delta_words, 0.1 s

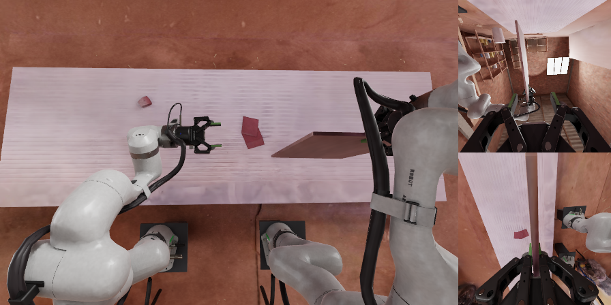R 418 568 120, -1 100 -4, -1 -4 -100, 13. L 5 802 174, 100 -4 3, -3 -1 100, 80. Camera 1132, 5 99 13, 100 -5 0

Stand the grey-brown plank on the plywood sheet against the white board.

R right 48 up 3 near 15 tipaway 2 ccw 1 tipright 1 close 13 L right 0 open 1
